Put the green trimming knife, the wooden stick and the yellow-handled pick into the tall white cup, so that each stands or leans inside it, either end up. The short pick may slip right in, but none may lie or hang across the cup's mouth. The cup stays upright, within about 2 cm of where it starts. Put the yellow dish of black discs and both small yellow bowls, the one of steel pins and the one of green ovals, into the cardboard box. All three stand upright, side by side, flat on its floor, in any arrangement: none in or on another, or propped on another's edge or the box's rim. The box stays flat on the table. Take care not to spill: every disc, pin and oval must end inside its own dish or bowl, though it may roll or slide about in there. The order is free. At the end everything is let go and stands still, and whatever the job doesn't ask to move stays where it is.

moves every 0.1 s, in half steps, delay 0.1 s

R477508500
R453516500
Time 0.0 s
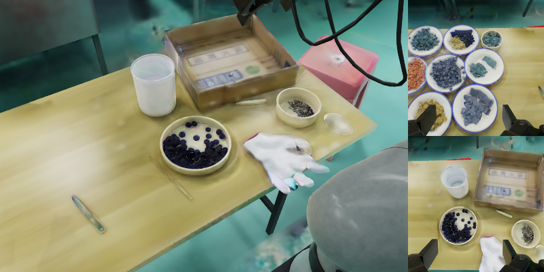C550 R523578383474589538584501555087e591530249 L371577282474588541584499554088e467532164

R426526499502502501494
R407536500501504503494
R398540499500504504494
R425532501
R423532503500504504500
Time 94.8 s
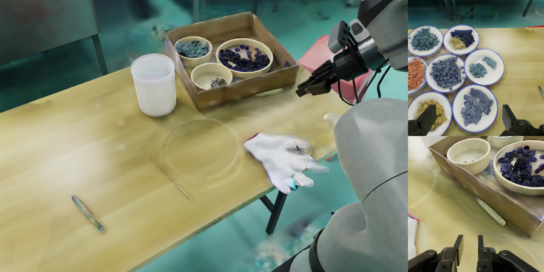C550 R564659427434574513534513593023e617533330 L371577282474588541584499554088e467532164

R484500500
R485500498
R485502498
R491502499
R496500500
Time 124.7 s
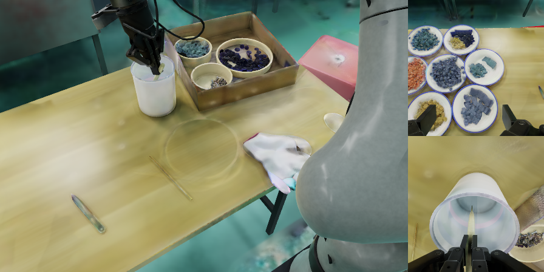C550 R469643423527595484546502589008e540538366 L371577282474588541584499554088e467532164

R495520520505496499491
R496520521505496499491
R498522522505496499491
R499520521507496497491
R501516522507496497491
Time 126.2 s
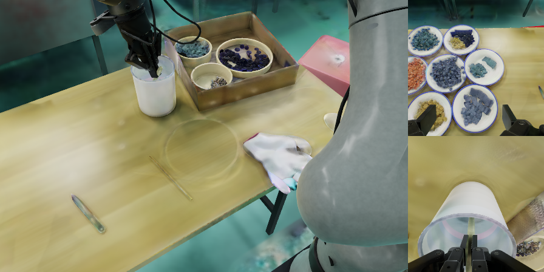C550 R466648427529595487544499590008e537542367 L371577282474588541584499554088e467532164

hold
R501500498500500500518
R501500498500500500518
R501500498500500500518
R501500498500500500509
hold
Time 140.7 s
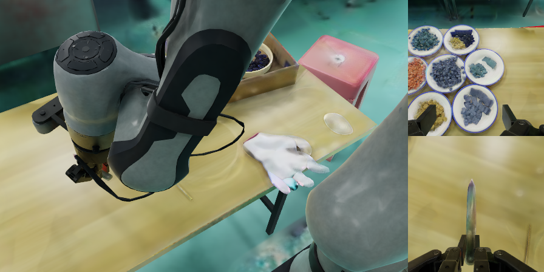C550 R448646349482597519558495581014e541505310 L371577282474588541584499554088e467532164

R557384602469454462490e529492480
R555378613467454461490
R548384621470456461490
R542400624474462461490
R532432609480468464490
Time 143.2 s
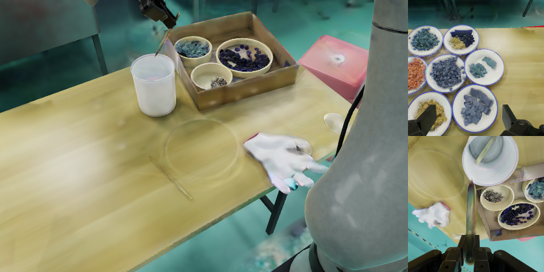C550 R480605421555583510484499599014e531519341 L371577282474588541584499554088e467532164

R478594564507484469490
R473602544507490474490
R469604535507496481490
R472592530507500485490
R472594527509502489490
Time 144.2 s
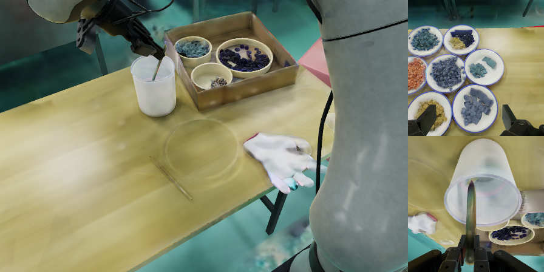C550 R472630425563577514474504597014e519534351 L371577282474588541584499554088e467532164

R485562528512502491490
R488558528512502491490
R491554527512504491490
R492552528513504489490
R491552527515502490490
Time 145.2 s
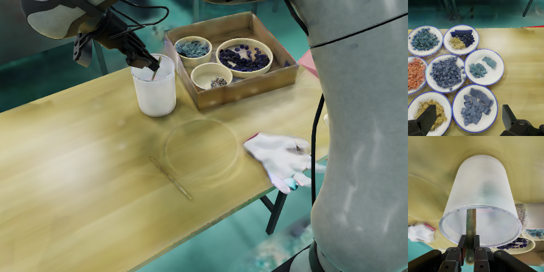C550 R468638424563577513474504597014e515540353 L371577282474588541584499554088e467532164

R502534527513502489490
R502534527513502489490
R502534520511502490490
R500530512507502492490
R502520504
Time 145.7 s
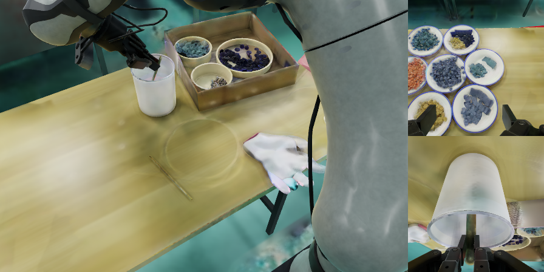C550 R467641427565574517475499597014e513542354 L371577282474588541584499554088e467532164

R503508499
R504496498
R504490498
R504492498
R502494497
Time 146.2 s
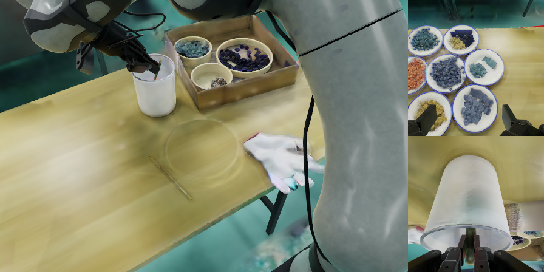C550 R467643428566573518476499597014e511545355 L371577282474588541584499554088e467532164

R503496495
R503496495
R503496495497500501516
R503496495497500501516
R503496495497500501516
R503498495497500501510
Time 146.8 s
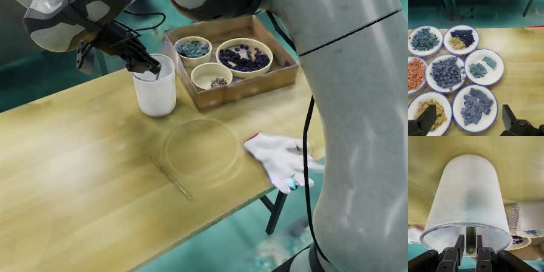C550 R467643428567573518476499597025e511545355 L371577282474588541584499554088e467532164

R503498495
R503500495
R503502495
R503502495
R503502495
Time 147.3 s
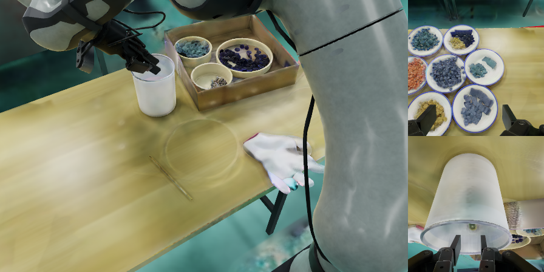C550 R468642428567572518476499597030e511545355 L371577282474588541584499554088e467532164

R500502496
hold
R493480496
R486458496
R478424482499510506500
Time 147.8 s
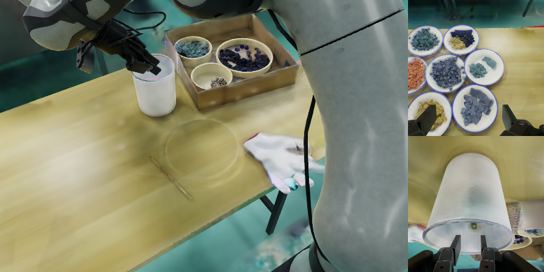C550 R468642427567573517476500597030e512544354 L371577282474588541584499554088e467532164

R469400470498522511500
R470410449500530516500
R472432434500536519500
R481464439502534515500
R493492430503536514500
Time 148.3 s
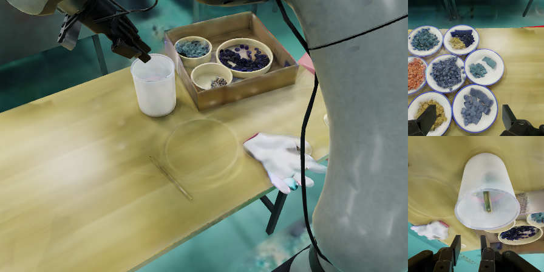C550 R464626419562578506488502599030e514538351 L371577282474588541584499554088e467532164

R504512420504536512500
R510520417506536513500
R515528418508536514500
R520534416510536515500
R522534422510536515500
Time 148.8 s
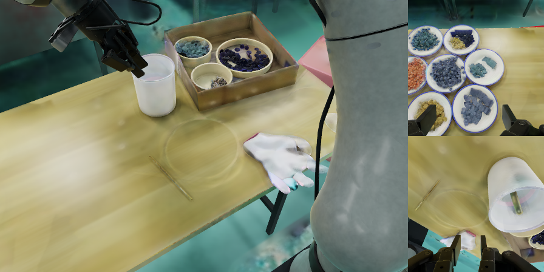C550 R463628404555583493508502600030e519530348 L371577282474588541584499554088e467532164

R525542424511536513500
R528546426511536513500
R526548429511536513500
R528552431511536516500
R527554432511536516500
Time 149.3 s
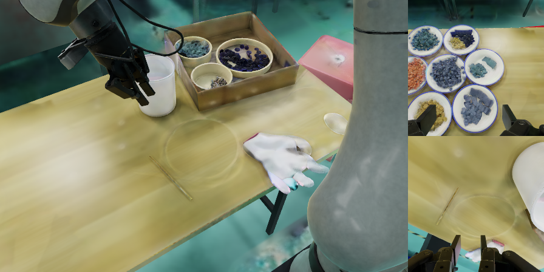C550 R467635390547587485526502596030e526522343 L371577282474588541584499554088e467532164

R527552437512536514500
R524556442514536515500
R519560446514538515500
R515558453514536515500
R512564461515536514500
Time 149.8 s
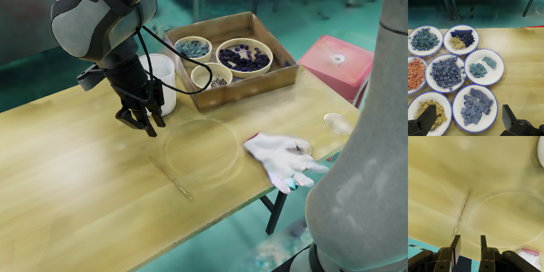C550 R473648376534592480547501588030e533516337 L371577282474588541584499554088e467532164

R507564469515536514500
R500558477513534513500
R496542488511526509500
R491534499509520508500
R486528508509518508500
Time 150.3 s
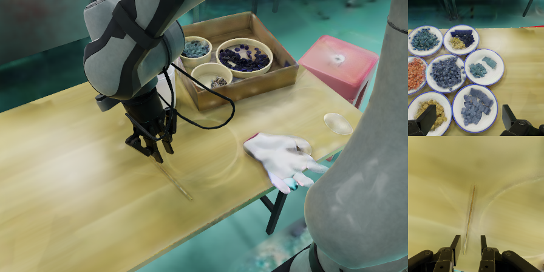C550 R477661368525595480562500579030e534514336 L371577282474588541584499554088e467532164

R483526513508516507500
R483526513506514506500
R480526514506512506500
R478526513506512506500
R477528512504510505500
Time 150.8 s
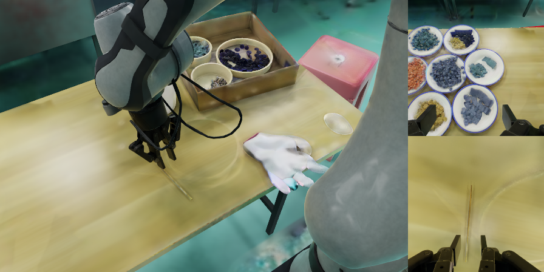C550 R478665367522596481567499575030e535514336 L371577282474588541584499554088e467532164

R477530512505510503500
R476530513503510502500
R475526515503508502500
R474522517503506502500
R474518517503504502500
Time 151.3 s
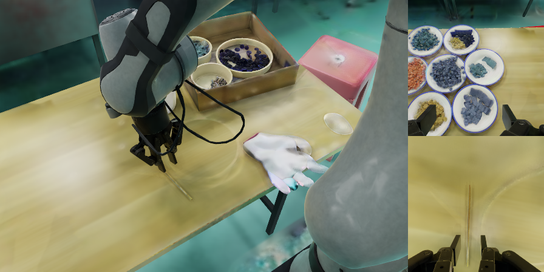C550 R479667367520596481569499572030e534515337 L371577282474588541584499554088e467532164

R475514518
R475514518
R475514518
R476514516
R480510514
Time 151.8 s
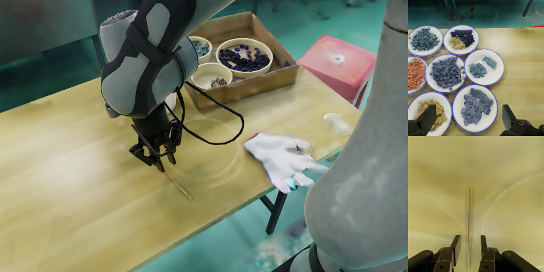C550 R477668367519596482570500571030e534515337 L371577282474588541584499554088e467532164

R486506512
R494504510
R500500507
R503498502
R505496499
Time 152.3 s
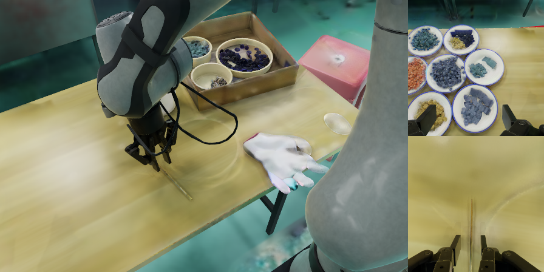C550 R475670369519597482571499571030e532517340 L371577282474588541584499554088e467532164

R505494499
R504494498
R504494498
R504494498
R504494498
R504494498
R504494498
R503494499
R503494499
R503494499
R501496498
R501496498
hold
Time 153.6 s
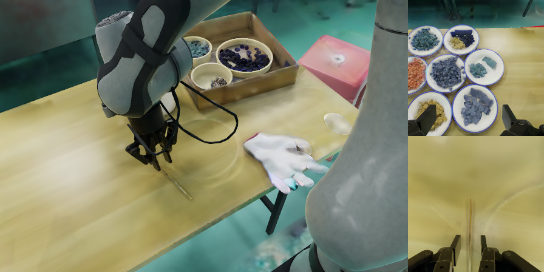C550 R475670369519597482570499571030e532517339 L371577282474588541584499554088e467532164

hold
R502500497
R502502497
R504502498
hold
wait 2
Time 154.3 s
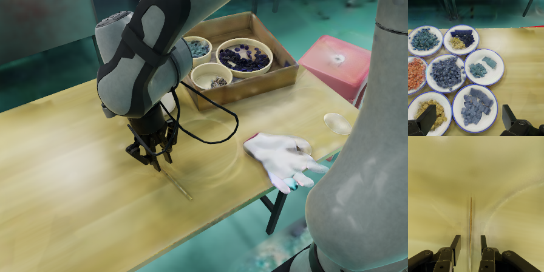C550 R475669369520596482570499571030e532517339 L371577282474588541584499554088e467532164

R497504501502504501500
R497510501501508503500
R496516500501508503500
R496520500499508502500
R496522502
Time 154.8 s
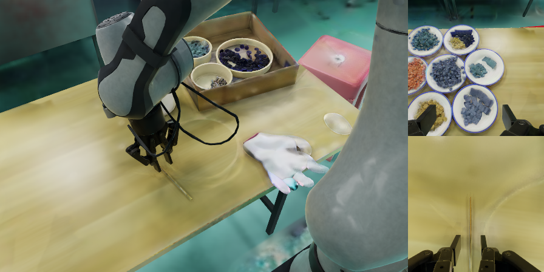C550 R476670368519597482572498570030e532517339 L371577282474588541584499554088e467532164

R495526504
R493530503
R492534505
R492538505
R492540505
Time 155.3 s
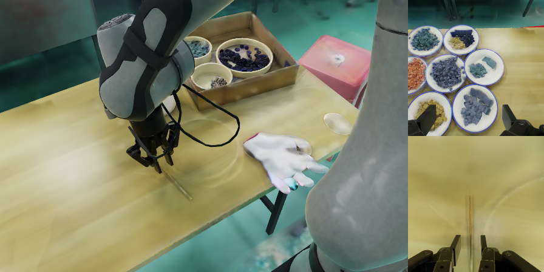C550 R476670368519597482573498568030e532517339 L371577282474588541584499554088e467532164

R491542506
R491544506
R491544506
R491544506
R491544506
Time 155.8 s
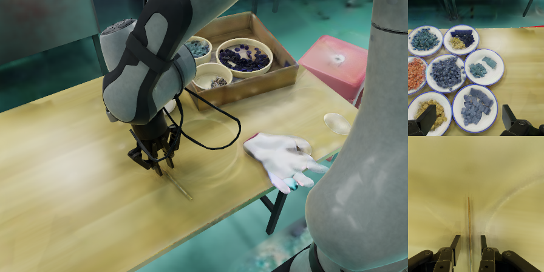C550 R476673368519597482573499568030e532518341 L371577282474588541584499554088e467532164

R489542507
R489542507
R489544507
R500500500
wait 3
R500500500500500500469
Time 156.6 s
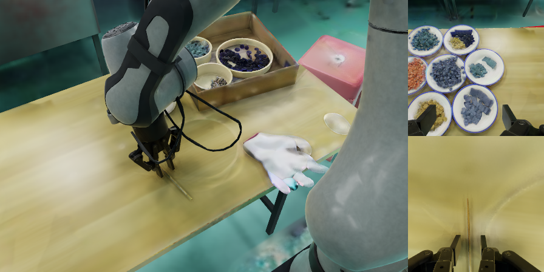C550 R477675368519597482573499568030e531519342 L371577282474588541584499554088e467532164

R500500500500500500469
R500500500500500500470
R499498497500500500484
R500498496
hold
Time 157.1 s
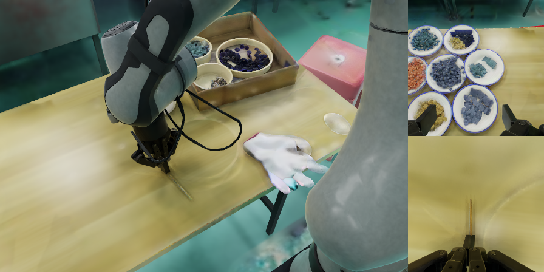C550 R477674368519597482573498568002e532518341 L371577282474588541584499554088e467532164

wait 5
R498478496
R498454496
R499424497
R501400498
R503420499
R506448501
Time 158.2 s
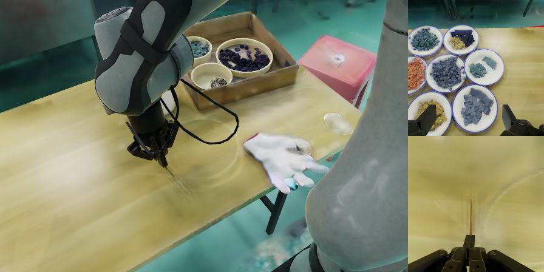C550 R476665368519597483574497567002e534514336 L371577282474588541584499554088e467532164

R507480500
R507500497495496501498
R502508497493498503498
R498506499493498503498
R497504501493498503498
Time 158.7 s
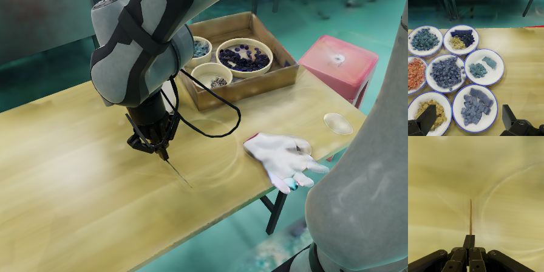C550 R477659367520597484574496567002e536511331 L371577282474588541584499554088e467532164

R495504501
R495506501
R493506500
R493506500
R493504500
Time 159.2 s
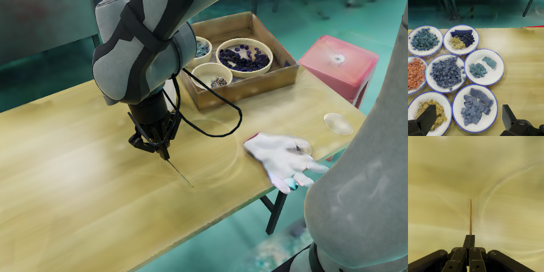C550 R477660367519597482573498568002e537511331 L371577282474588541584499554088e467532164

R493504503
R493502503
R496500502
hold
hold
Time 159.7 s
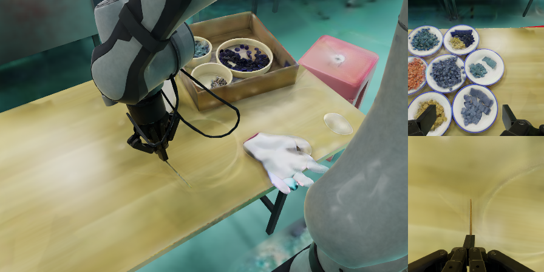C550 R476660367518596481573499568002e536512332 L371577282474588541584499554088e467532164

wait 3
R498476503507496504498
R493454508511492509498
R481418524519484519498
R473386540528476527498
R468368560534472532498
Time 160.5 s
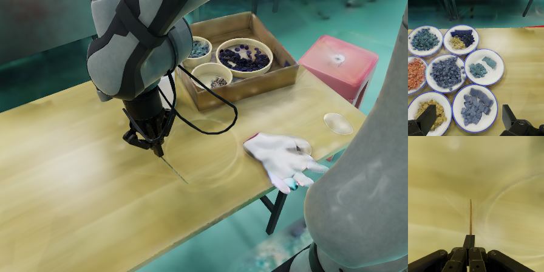C550 R473656369514598484570501571002e538510329 L371577282474588541584499554088e467532164

R470364568538472534498
R469374577538472534498
R465384581535472535498
R459392587532470536498
R456398592529470536498
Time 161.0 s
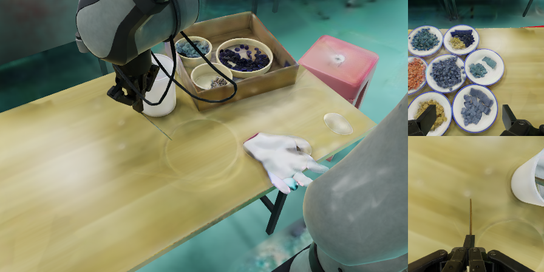C550 R462633383492600503556502583002e544505316 L371577282474588541584499554088e467532164

R452400602528472538498
R447400606526472539498
R452412602523474535498
R457424593521478531498
R460440586516480528498
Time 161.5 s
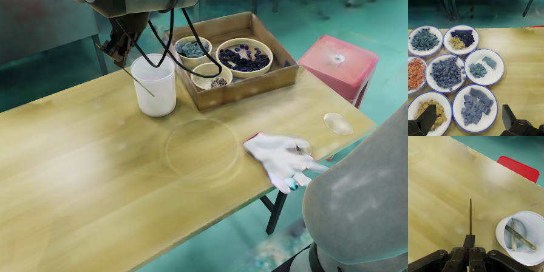C550 R452618399469594513540501591001e546504314 L371577282474588541584499554088e467532164

R460456588513480529498
R461468596513480529498
R464476598513482529498
R473498603511482528498
R480514607511482528498
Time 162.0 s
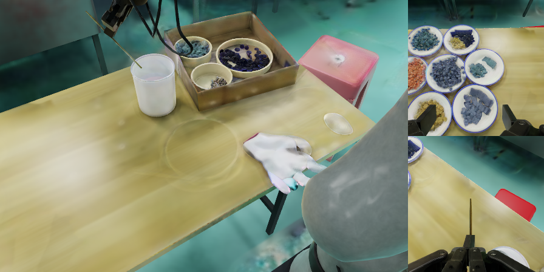C550 R445607414447584513526501596001e545506321 L371577282474588541584499554088e467532164

R485524606509484527498
R500546589508484526498
R510562572507482527498
R514564550504484524498
R524570531502490515498
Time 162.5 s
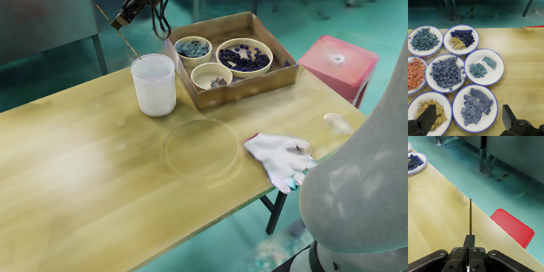C550 R446614429432572510515500599001e544511335 L371577282474588541584499554088e467532164

R528572515502496508498
R526564504
R530566497
R536568494
R539568493
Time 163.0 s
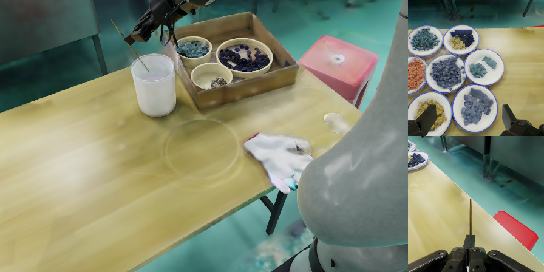C550 R450627432427568508512501599001e545516344 L371577282474588541584499554088e467532164

R535558493
R532550494e497506510
R527542493e494504506
R526538495503502495498
R525534494503500495498
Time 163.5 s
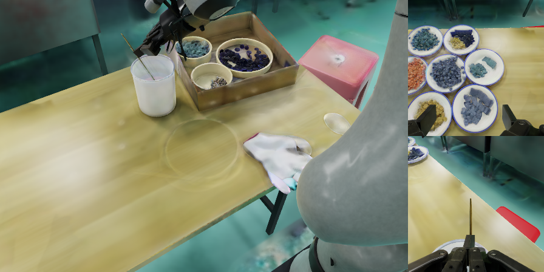C550 R455635432426567508512501599001e546518348 L371577282474588541584499554088e467532164

R523532493501500494498
R521532492501500494498
R521530492501500494498
R521530492501502494498
R520528494501502494498
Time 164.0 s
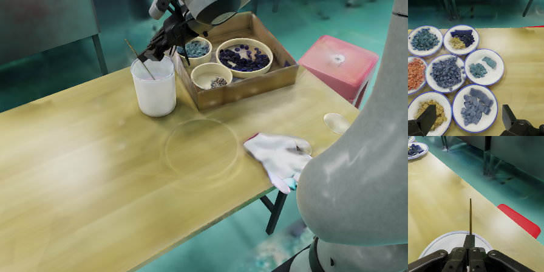C550 R457639432426567508511501599001e546519349 L371577282474588541584499554088e467532164

R519522495503502495498
R519518495503502495498
R516516496504502493498
R516514496502502492498
R516514496502500492498
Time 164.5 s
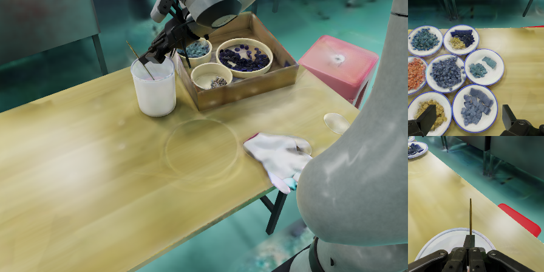C550 R457640432426567508511501599001e546520350 L371577282474588541584499554088e467532164

R516514493501500494498
R513512494501500494498
R510510495
R505504496
R502498497
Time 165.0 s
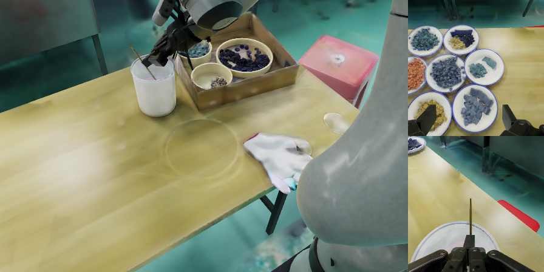C550 R459642431428568509512500599001e545520350 L371577282474588541584499554088e467532164

R501496498
R503494499
R503494499
R503494499
R501494498
R501494498
R501496498
R502498497
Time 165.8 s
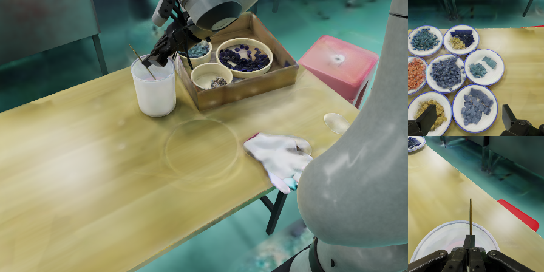C550 R459642432428569509512499599001e545519350 L371577282474588541584499554088e467532164

R502500497
R502500497
hold
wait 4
R500500500499500502518
R500500500499500502518
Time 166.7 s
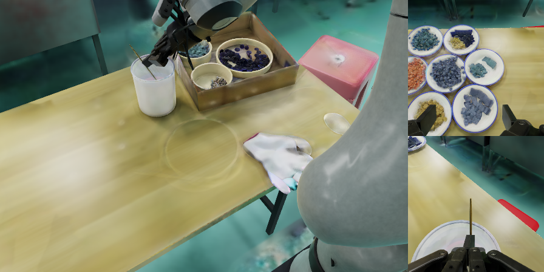C550 R459642431428569509512499599001e545519349 L371577282474588541584499554088e467532164

R500500500499500502518
R500500500500500500507
hold
hold
hold
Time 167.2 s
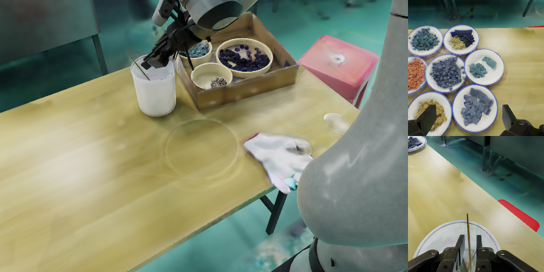C550 R459642431428569509511499599019e545519349 L371577282474588541584499554088e467532164

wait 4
R504482500500500500505
R510464499500500500505
R515430498498502492514
R522402495495502485509
R521378492495502474519
R519366488495504466510
